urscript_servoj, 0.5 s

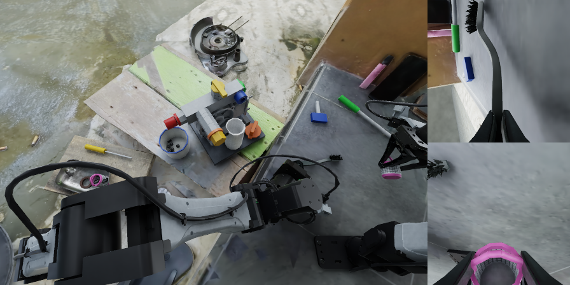R joints -28 101 71 -86 -6 -21, 194 -430 228, -32 29 -90, -18 -95 -25, 35. L joints -78 137 88 18 -30 71, 206 -228 177, 64 -62 -45, -35 28 -89, 7. Camera 54 0 692, 39 0 -92, 0 -100 0
servoj([-0.4805, 1.7580, 1.2449, -1.4990, -0.1093, -0.3664]) # right
rq_move(165) # right
servoj([-1.3652, 2.3957, 1.5378, 0.3159, -0.5256, 1.2400]) # left
rq_move(237) # left

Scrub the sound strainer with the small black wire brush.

servoj([-0.2345, 1.8546, 1.3850, -1.5522, -0.2765, -0.6389]) # right
rq_move(255) # right
servoj([-1.3774, 2.2885, 1.4458, 0.4118, -0.6014, 1.6896]) # left
rq_move(255) # left
